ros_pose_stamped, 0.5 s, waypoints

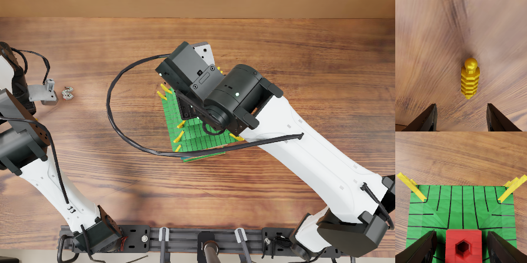R 291 21 294, 56 13 -82, 26 -97 2, 40. L 347 551 56, -16 34 -93, -87 -49 -3, 40. Camera -7 14 837, 36 2 -93, 2 -100 -1
right_pose: {position: {x: 0.2910, y: 0.0211, z: 0.2944}, orientation: {x: -0.944, y: -0.126, z: -0.302, w: 0.028}}
right_gripper: {position: 0.0405}
left_pose: {position: {x: 0.3468, y: 0.5509, z: 0.0565}, orientation: {x: -0.847, y: 0.496, z: 0.156, w: 0.108}}
left_gripper: {position: 0.0399}

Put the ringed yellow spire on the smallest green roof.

right_pose: {position: {x: 0.2775, y: -0.0044, z: 0.3397}, orientation: {x: -0.956, y: -0.036, z: -0.276, w: 0.092}}
right_gripper: {position: 0.0418}
left_pose: {position: {x: 0.3363, y: 0.5611, z: 0.0158}, orientation: {x: -0.844, y: 0.501, z: 0.164, w: 0.092}}
left_gripper: {position: 0.0400}
